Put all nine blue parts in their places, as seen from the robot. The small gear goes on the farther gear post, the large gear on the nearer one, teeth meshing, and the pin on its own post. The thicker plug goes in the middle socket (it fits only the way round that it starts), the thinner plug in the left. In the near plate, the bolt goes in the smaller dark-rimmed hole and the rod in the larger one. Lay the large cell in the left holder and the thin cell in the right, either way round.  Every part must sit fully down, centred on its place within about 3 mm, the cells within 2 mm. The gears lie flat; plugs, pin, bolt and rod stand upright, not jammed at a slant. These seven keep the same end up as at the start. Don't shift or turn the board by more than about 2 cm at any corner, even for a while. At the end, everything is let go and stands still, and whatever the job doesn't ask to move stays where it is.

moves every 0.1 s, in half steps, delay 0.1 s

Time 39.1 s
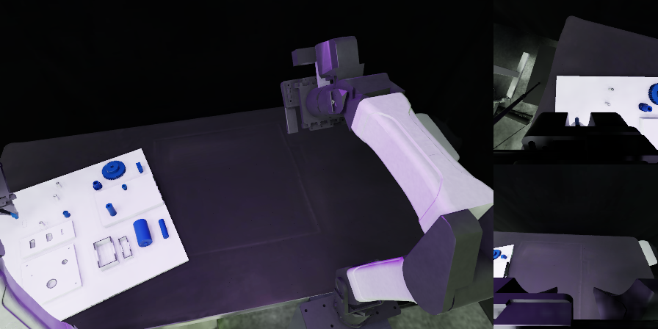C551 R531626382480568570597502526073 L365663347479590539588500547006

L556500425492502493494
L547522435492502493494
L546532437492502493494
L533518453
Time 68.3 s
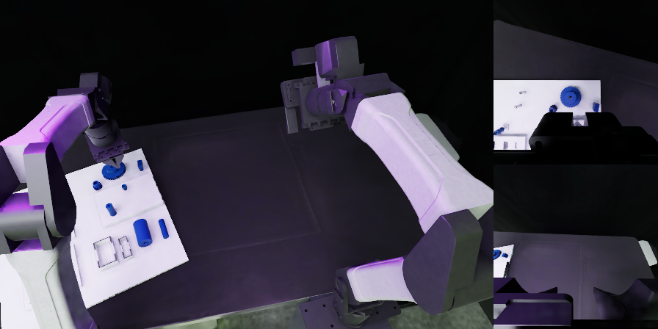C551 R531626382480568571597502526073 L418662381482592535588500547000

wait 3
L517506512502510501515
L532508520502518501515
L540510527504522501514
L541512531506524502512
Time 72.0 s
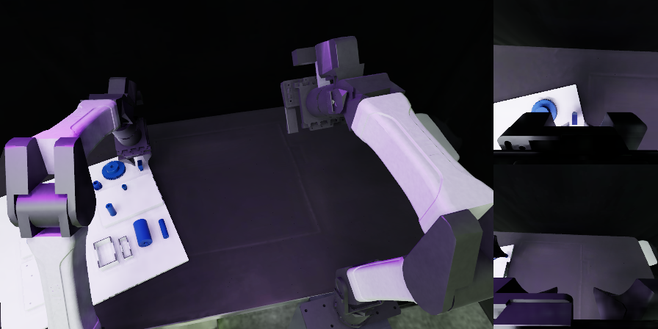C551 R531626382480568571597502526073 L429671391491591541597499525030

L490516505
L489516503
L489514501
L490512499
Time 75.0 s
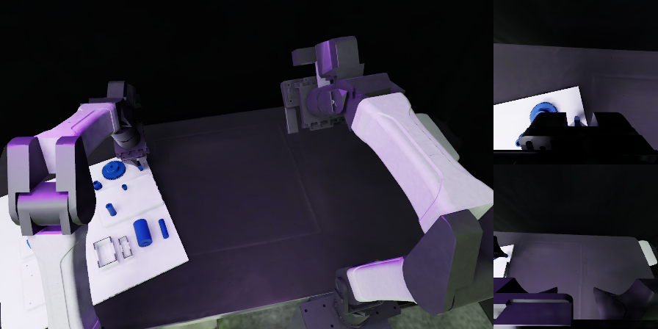C551 R531626382480568571597502526073 L427674392490591541597499526009

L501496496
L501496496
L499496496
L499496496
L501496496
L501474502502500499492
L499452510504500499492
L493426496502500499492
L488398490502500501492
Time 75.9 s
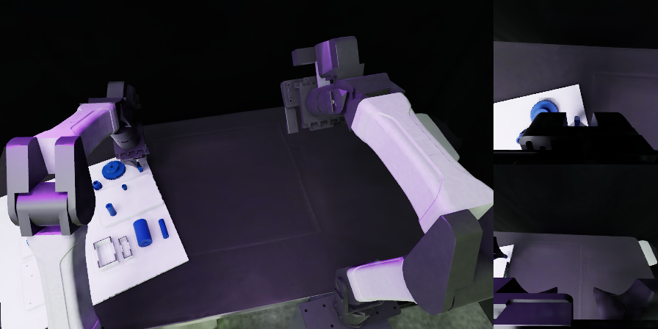C551 R531626382480568571597502526073 L427672390491592538597499526009

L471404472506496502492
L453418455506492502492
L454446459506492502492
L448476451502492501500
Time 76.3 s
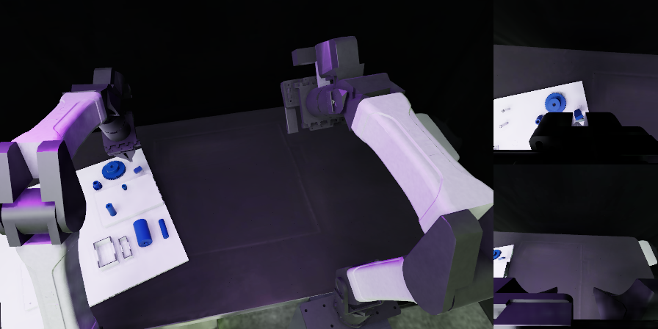C551 R531626382480568571597502526073 L423660384490591540596498529000

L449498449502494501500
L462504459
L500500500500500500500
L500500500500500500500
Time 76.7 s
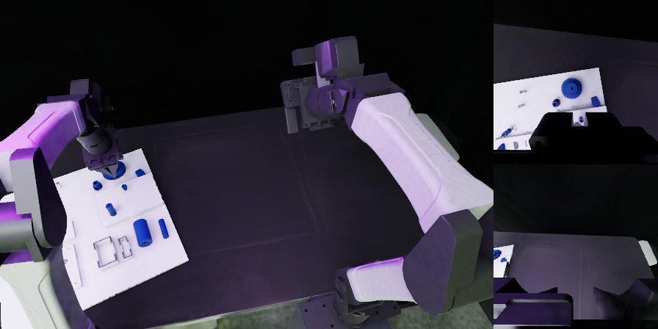C551 R531626382480568571597502526073 L416662373489594534594499533000

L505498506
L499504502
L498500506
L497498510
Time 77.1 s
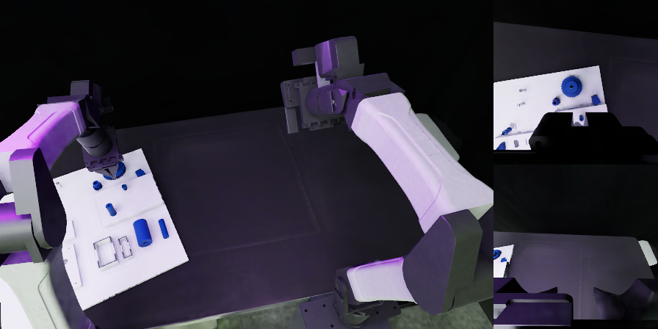C551 R531626382480568571597502526073 L418662373490594533595499532000

L497498510
L497496510
L497498510
L497498510
L497496510
L498496508
L511492520500492500514
L524488532498482499509
L534494539496474499517
L543510532490472497500
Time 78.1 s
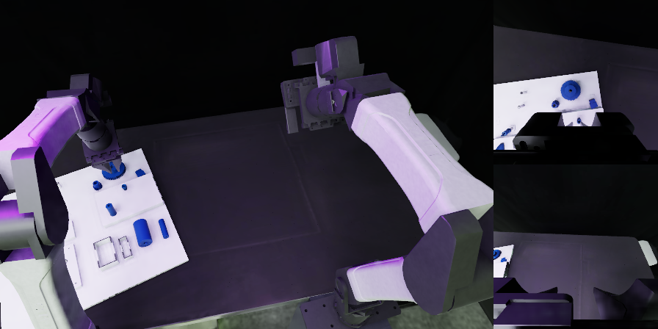C551 R531626382480568571597502526073 L419658379489592537593497537009

L532524505486476498508
L523530499484476497505
L516528496485478500509
L515524505487478500500
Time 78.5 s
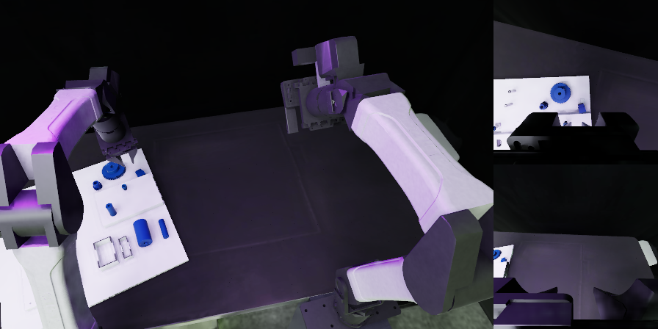C551 R531626382480568571597502526073 L425660383488594532589496545027

L510522503489482501500
L515522498489486501507
L514522496489488501508
L513520500491488502505
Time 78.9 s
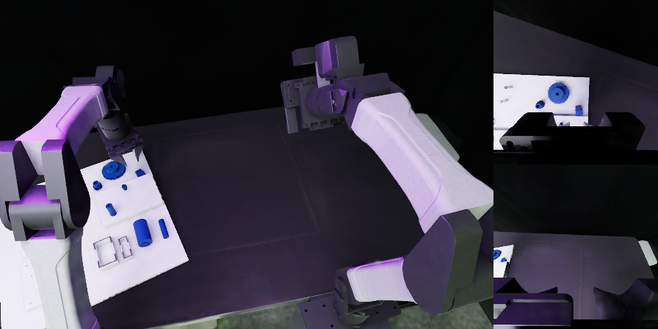C551 R531626382480568571597502526073 L427662385487595530586496551034

L512522502491488502500
L511522503491486502500
L510520501491488502500
L506518495491492502500
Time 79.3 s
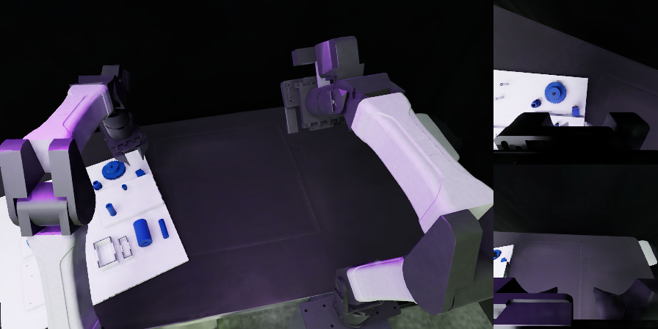C551 R531626382480568571597502526073 L429663387486595528583496555033

L503516490493494504500
L501514490493496504500
L500514492493498504500
L500514492493498504500
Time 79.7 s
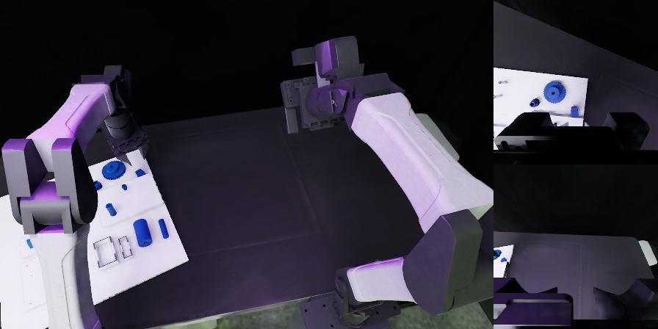C551 R531626382480568571597502526073 L429663386485595527583497556033

L500514494495498503500
L501510496
L499506498
L499504498
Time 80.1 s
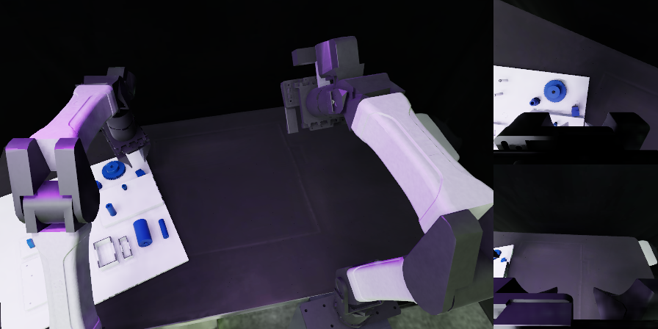C551 R531626382480568571597502526073 L429664386484595526582499557033

L499504498
L501504498
L501504498
L501504498
L501504498
L501504498
L501504498
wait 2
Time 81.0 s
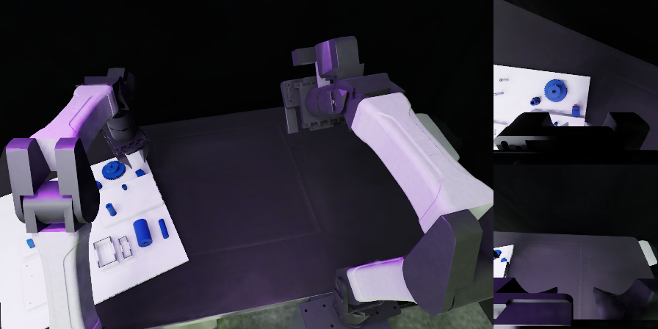C551 R531626382480568571597502526073 L429665385484596525582499557033

hold
hold
L499512504
L496526507
L493538508
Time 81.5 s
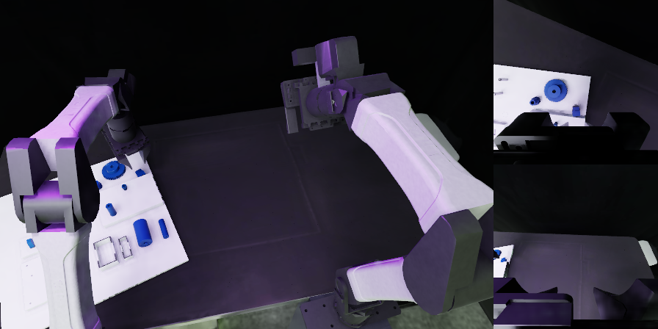C551 R531626382480568571597502526073 L429666385484596524582500557033

L492538512
L492530514
L493522517
L493516517
